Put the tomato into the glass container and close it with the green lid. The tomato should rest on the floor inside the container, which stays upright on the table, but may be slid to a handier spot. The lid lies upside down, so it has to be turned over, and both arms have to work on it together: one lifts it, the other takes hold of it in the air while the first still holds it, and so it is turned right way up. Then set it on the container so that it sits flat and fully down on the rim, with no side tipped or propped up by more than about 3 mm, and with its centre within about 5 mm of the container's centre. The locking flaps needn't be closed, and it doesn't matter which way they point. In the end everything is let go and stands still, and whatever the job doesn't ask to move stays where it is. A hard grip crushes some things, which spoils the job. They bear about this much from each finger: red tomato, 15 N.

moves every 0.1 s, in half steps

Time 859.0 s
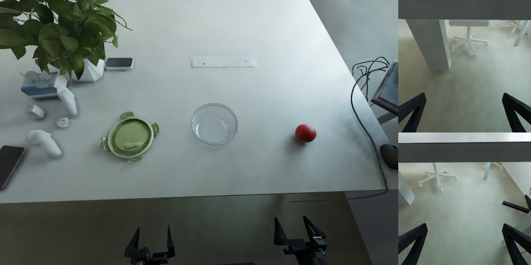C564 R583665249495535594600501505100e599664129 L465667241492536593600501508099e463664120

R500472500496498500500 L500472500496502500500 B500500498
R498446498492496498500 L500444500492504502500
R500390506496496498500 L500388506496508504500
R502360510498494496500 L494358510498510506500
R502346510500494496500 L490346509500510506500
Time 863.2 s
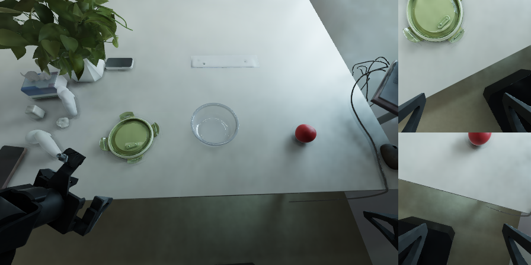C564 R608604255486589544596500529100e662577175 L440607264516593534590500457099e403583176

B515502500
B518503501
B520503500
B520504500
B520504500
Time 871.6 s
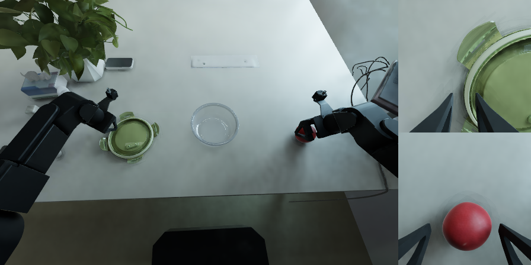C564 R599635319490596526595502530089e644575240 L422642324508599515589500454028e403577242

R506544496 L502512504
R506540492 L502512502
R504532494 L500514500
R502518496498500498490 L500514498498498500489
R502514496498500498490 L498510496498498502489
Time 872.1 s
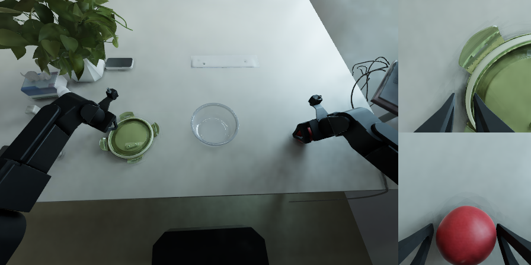C564 R600640319490596526595502530083e643577241 L422643325509598516589500455023e403577243

R504512496498500498495 L500506498500500500495
R504512494 L502506498
R504512494 L500506496
R502512494 L500506496
R502508496498500498485 L500504498498500502483
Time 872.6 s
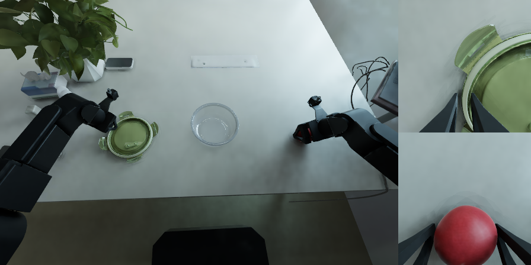C564 R600641319491596525595501530074e643578241 L422644325509598516589500455014e403578243

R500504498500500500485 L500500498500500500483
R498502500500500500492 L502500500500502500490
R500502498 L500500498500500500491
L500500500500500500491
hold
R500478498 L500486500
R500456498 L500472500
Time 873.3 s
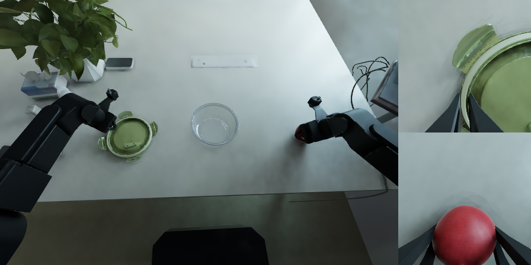C564 R600641318492597524595501530065e643577241 L422644325508599515589500455010e403577243

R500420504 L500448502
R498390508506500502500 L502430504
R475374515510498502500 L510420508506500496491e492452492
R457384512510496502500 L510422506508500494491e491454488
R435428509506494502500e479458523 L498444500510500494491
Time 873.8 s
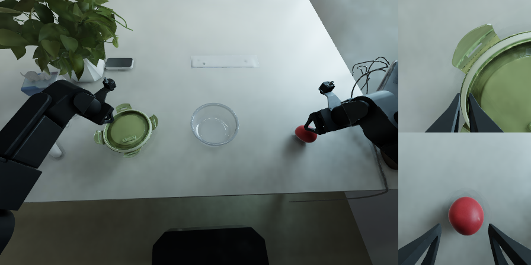C564 R597623318493597523596500528062e643571241 L425631326509598516589500454010e403571243

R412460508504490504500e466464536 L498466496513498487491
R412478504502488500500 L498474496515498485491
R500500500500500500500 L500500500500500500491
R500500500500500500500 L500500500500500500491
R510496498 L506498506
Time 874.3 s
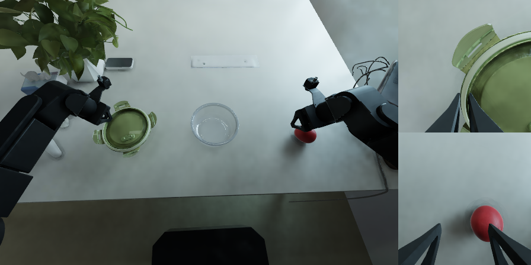C564 R586622319492597522595501532062e638568247 L425629326513597521589498454010e401570240

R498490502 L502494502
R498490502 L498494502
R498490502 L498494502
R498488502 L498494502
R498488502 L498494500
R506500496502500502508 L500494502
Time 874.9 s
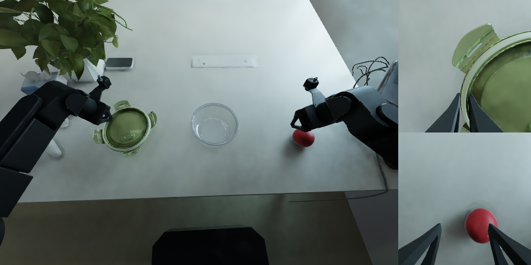C564 R586622319492597522595501532064e638568247 L425629326514597522589498454010e401571240

R516504493502500500508 L500496502
R533512486502502500517
R543514482504504500513
R543516480502504500507e526490469
R523516483e513486483
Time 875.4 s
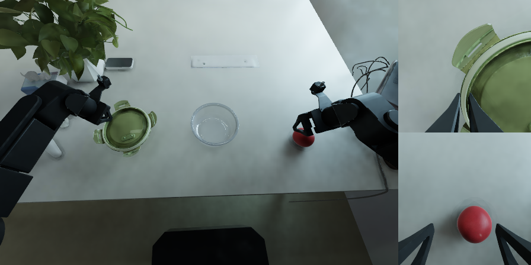C564 R592626317491597524595501530081e641568243 L425629326514597522589498454010e401571240

R519508485500500498513
R516488495506500500513
R522492491504502500508
R524496493
R520498491
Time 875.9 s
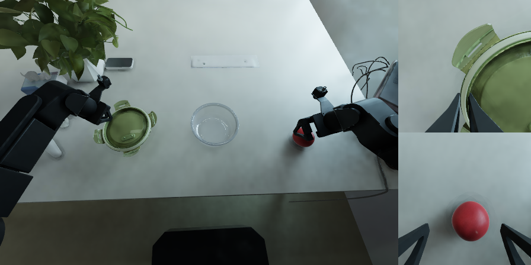C564 R594627316492597525595501530095e642567241 L425629326514597522589498454010e401571240

R522502491
R518502491
R514500493
R510498495
R510498495
R510498495
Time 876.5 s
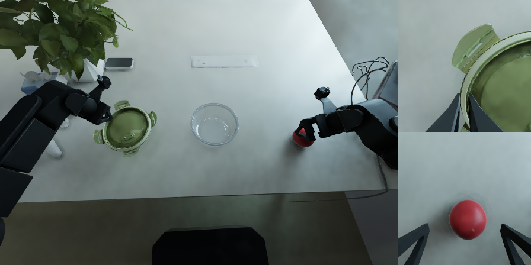C564 R595626316491596525595501530095e643567240 L425629326514597522589498454010e401571240

R510498495
R508498496
hold
hold
hold
R502510498
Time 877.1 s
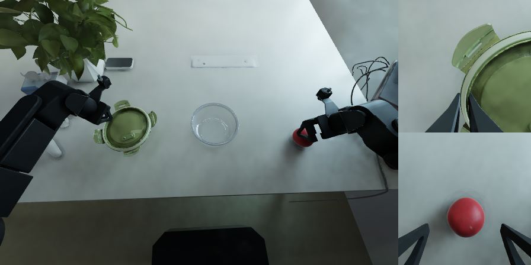C564 R597626315491596526595501530095e644567239 L425629326514597522589498454010e401571240

R504522498
R506536494
R506550490
R506538492
R504532494498500500495
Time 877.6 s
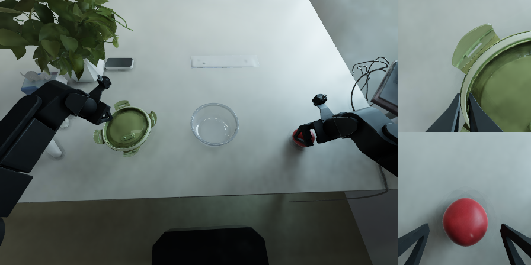C564 R597633314491596526595501530095e644569239 L425629326514597522589498454010e401571240

R504528500500502500495
R506528496
R506526498
R504522502
R504526500
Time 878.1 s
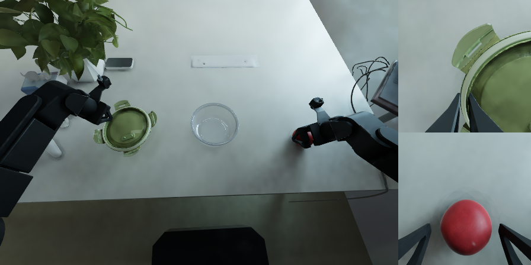C564 R597637314491596527595501531090e644571239 L425629326514597522589498454010e401571240

R504526500
R504520502
R504520504500500498495
R504522506500500498495
R504520502
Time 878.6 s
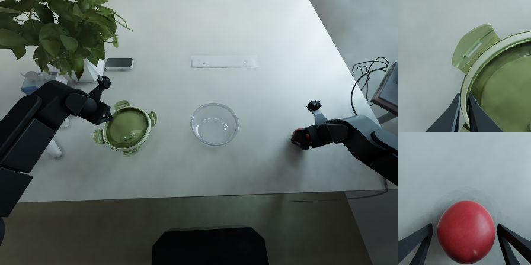C564 R597639314491596527595500531085e644572239 L425629326514597522589498454010e401571240

R506514502498504500493
R504508504498502500493
R502508504
R502508504
R502508504
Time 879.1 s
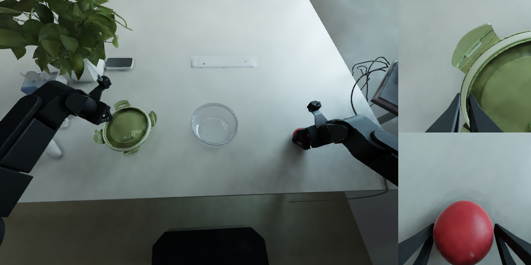C564 R598640314491596527595500531077e644572239 L425629326514597522589498454010e401571240

R500506502
R496504504500500500481
R496502504500500500481
R496502500500500500491
hold
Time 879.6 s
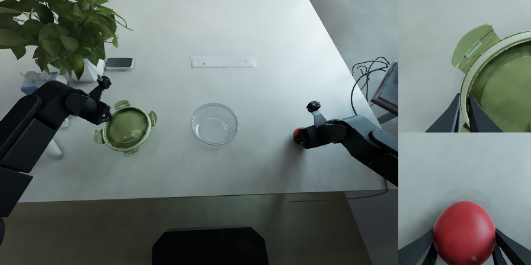C564 R598641314491596527595500530060e644573240 L425629326514597522589498454010e401571240

hold
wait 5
R500500500500500500510
R500500500500500500510
R500500500500500500506
R500496502
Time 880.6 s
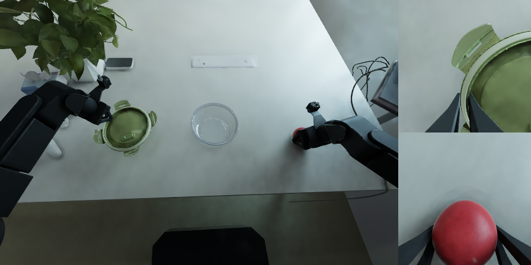C564 R598642314492596526595500530070e644573240 L425629326514597522589498454010e401571240

R500496502
R500496502
R500502504
R500508506
R498508504
R500508502
R502506500
R504506500500500500488
